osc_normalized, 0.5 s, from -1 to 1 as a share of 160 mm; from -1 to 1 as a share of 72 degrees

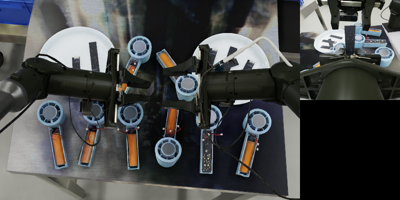R 259 -32 180, 8 94 -32, 98 -2 18, 53. L 268 20 137, 4 -92 -40, -99 2 -13, 19. Camera -20 13 859, 35 -1 -94, 0 -100 1

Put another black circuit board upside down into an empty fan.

[0.000, 0.018, -0.006, 0.002, 0.007, 0.004, -0.27, -0.001, -0.002, -0.006, 0.002, 0.002, -0.001, 0.67]
